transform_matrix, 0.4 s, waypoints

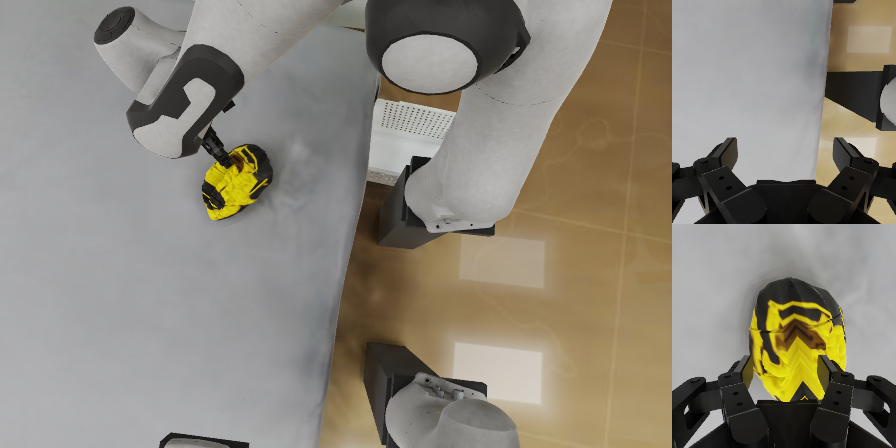R 487 -261 679, -17 17 -97, -68 69 24, 58. L 326 249 867, -3 -1 -100, -100 0 3, 85. Camera 208 -9 1455, 2 -16 -99, -99 -11 0
right matrix: -0.713 -0.680 -0.172 0.487 -0.701 0.691 0.174 -0.261 0.001 0.245 -0.970 0.679; gripper: 0.058
left matrix: 0.002 -1.000 -0.027 0.326 -1.000 -0.002 -0.010 0.249 0.010 0.027 -1.000 0.867; gripper: 0.085

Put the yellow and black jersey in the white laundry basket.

right matrix: -0.715 -0.678 -0.169 0.484 -0.699 0.694 0.172 -0.262 0.001 0.241 -0.970 0.679
